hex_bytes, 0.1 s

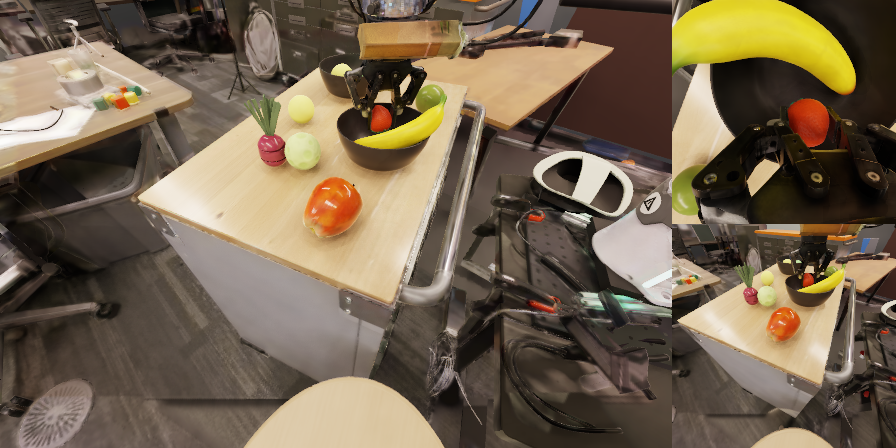R 84 259 495, 2 100 0, -99 2 -10, 42. Camera 310, -1 75 67, 100 1 0

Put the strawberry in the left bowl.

7FF8018188008008005C7
